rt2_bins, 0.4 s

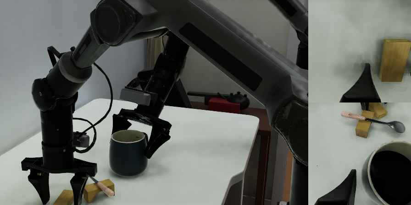R 377 -58 60, 23 63 -75, 94 -34 0, 99. L 445 131 17, 0 0 -100, -98 -17 0, 59. Camera 45 715 439, 32 -90 -31, -94 -33 0

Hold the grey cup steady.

0 122 111 125 129 130 134 0 125 128 151 125 121 132 101
